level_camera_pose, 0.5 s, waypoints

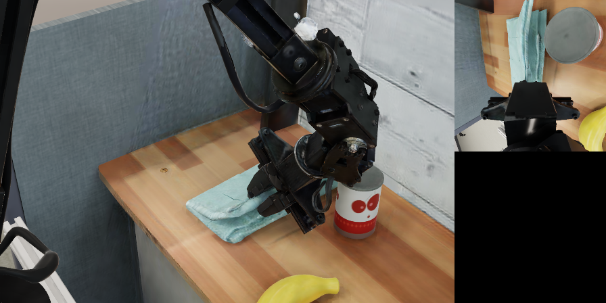R 38 398 508, -37 80 47, 51 60 -61, 9. Camera 442, 0 56 83, 100 0 0
R509599377463580547551560439009

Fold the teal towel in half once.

R510600377463580548551561439000
